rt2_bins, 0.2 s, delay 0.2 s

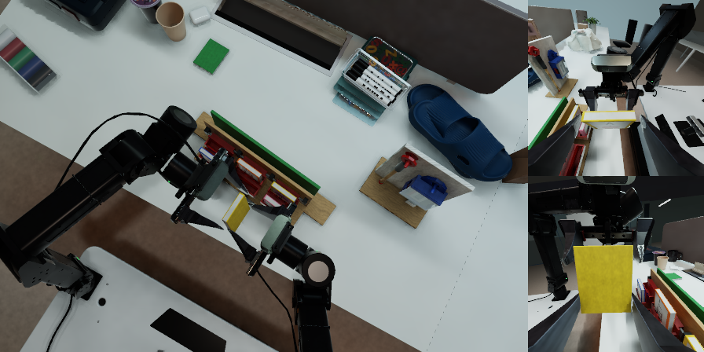R 307 15 223, 7 100 7, 99 -6 -12, 63. L 313 38 272, -10 -94 -32, -99 6 12, 83. Camera 248 -73 1126, 17 10 -98, 48 -87 0

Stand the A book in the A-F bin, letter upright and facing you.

0 128 128 128 127 128 128 106 128 128 128 128 127 129 108
